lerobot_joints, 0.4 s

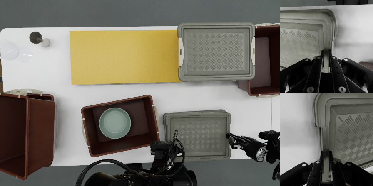R joints 21 -68 33 103 -65 35 -14, 270 -294 53, 22 35 -91, 1 93 36, 12. L joints -91 -2 30 -102 1 20 26, 244 -18 54, 15 -32 -94, 2 95 -32, 12. Camera 523 181 1033, -5 -8 -100, -2 -100 8
{"right_j1.pos": 20.8, "right_j2.pos": -68.0, "right_j3.pos": 33.2, "right_j4.pos": 102.9, "right_j5.pos": -64.7, "right_j6.pos": 34.6, "right_j7.pos": -14.0, "right_grip.pos": 14, "left_j1.pos": -91.0, "left_j2.pos": -1.8, "left_j3.pos": 30.0, "left_j4.pos": -101.8, "left_j5.pos": 0.7, "left_j6.pos": 19.9, "left_j7.pos": 26.3, "left_grip.pos": 14}

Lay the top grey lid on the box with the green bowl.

{"right_j1.pos": 22.9, "right_j2.pos": -72.2, "right_j3.pos": 35.2, "right_j4.pos": 106.0, "right_j5.pos": -60.4, "right_j6.pos": 37.5, "right_j7.pos": -15.3, "right_grip.pos": 0, "left_j1.pos": -95.1, "left_j2.pos": 0.8, "left_j3.pos": 26.8, "left_j4.pos": -105.7, "left_j5.pos": -1.9, "left_j6.pos": 20.3, "left_j7.pos": 28.9, "left_grip.pos": 0}
